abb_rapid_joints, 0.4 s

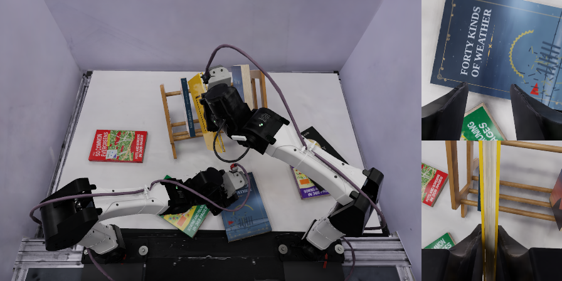R joints 52 92 95 -38 23 19, 316 10 300, 78 35 -51, 38 -92 -6, 12. L joints -67 85 44 -1 0 -1, 151 -40 76, 31 -68 -67, -91 -41 0, 48. Camera -157 14 953, 51 -1 -86, -1 -100 0
T_ROB_R: MoveAbsJ [52.0,91.9,95.5,-38.1,23.0,19.4], vmax, fine, tool0;
T_ROB_R: g_MoveTo 11.8;
T_ROB_L: MoveAbsJ [-67.2,84.8,43.9,-0.9,-0.4,-0.8], vmax, fine, tool0;
T_ROB_L: g_MoveTo 48.2;

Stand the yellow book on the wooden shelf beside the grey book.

T_ROB_R: MoveAbsJ [53.3,96.5,94.3,-21.2,39.7,15.9], vmax, fine, tool0;
T_ROB_R: g_MoveTo 0.0;
T_ROB_L: g_MoveTo 48.9;
